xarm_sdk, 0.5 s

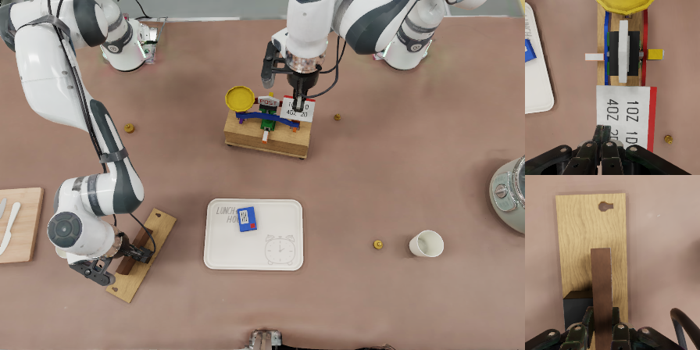R 741 -391 54, 0 0 -100, -41 -91 0, 18. L 379 101 264, 10 0 -99, -98 15 -10, 0. Camera 852 20 1050, -33 -2 -94, -1 100 -2
right.set_servo_cartesian([740.7, -390.9, 53.5, 179.9, 0.1, -24.2])
right.set_gripper_position(186)
left.set_servo_cartesian([379.5, 100.7, 263.9, -174.2, 1.0, -98.6])
left.set_gripper_position(1)

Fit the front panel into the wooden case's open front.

right.set_servo_cartesian([728.4, -388.9, 100.3, 179.1, 0.3, -22.9])
right.set_gripper_position(4)
left.set_servo_cartesian([393.3, 86.0, 267.4, -179.3, -1.1, -83.2])
left.set_gripper_position(400)
